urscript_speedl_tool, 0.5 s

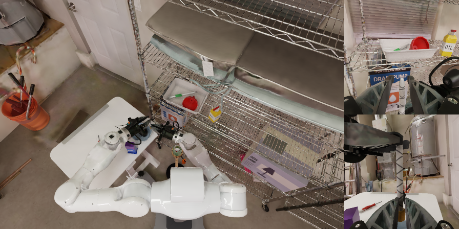R -143 1139 550, -92 -10 39, 38 10 92, 8. L -148 1057 557, 71 23 67, 70 -7 -71, 27. Camera 1297, -1 87 49, 100 1 0

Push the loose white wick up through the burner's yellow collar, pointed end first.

speedl(in_tool([-0.001, 0.001, 0.000, 0.00, 0.00, 0.00]), a=5) # right
rq_move(255) # right
speedl(in_tool([-0.010, -0.006, -0.056, -0.04, -0.06, 0.02]), a=5) # left
rq_move(174) # left
